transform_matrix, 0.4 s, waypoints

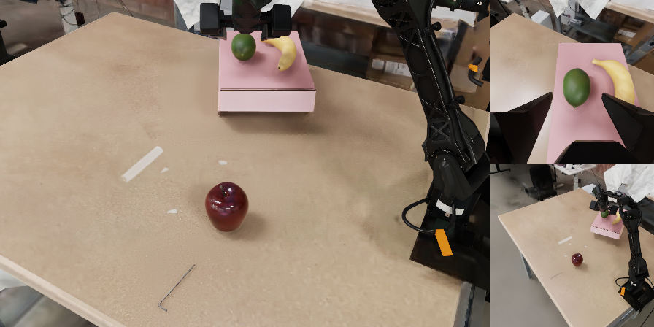R 503 -209 183, 34 -54 -77, -85 -52 0, 77. Camera 39 628 610, 36 -68 -64, -87 -49 3
matrix: 0.401 -0.852 0.337 0.503 -0.657 -0.524 -0.542 -0.209 0.639 -0.004 -0.770 0.183; gripper: 0.077

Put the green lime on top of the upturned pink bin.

matrix: 0.403 -0.852 0.333 0.480 -0.665 -0.523 -0.533 -0.173 0.629 -0.007 -0.778 0.232; gripper: 0.078
